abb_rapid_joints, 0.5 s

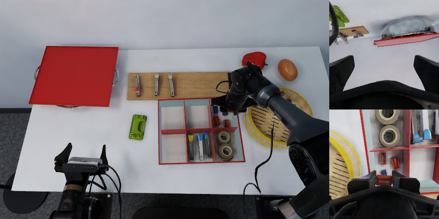R joints 22 106 -75 1 65 24, 321 -163 87, -3 0 -100, 4 100 0, 32. L joints -1 -1 1 4 25 2, 173 300 145, 93 3 -37, 2 99 12, 100. Camera 10 15 854, 38 6 -92, 2 -100 -5
T_ROB_R: MoveAbsJ [22.3,105.9,-74.9,0.8,64.6,23.7], vmax, fine, tool0;
T_ROB_R: g_MoveTo 32.2;
T_ROB_L: MoveAbsJ [-1.5,-1.0,0.7,3.5,25.4,1.8], vmax, fine, tool0;
T_ROB_L: g_MoveTo 99.8;

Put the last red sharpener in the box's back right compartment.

T_ROB_R: MoveAbsJ [24.4,106.8,-76.5,0.6,63.9,22.1], vmax, fine, tool0;
T_ROB_R: g_MoveTo 0.0;
